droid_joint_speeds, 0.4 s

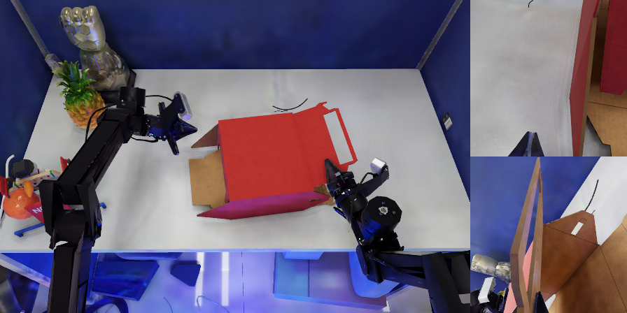R joints 2 90 20 67 -13 66, 396 -247 143, 96 26 -9, 3 -42 -91, 3. L joints -10 149 130 -35 50 49, 575 70 62, 23 -82 -53, -97 -26 -2, 0. Camera 4 -4 846, 52 -4 -85, -7 -100 0

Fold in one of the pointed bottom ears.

[0.01, 0.00, 0.00, 0.00, 0.01, 0.00, 1.00, 0.00, 0.02, -0.09, 0.12, 0.00, -0.01, 1.00]
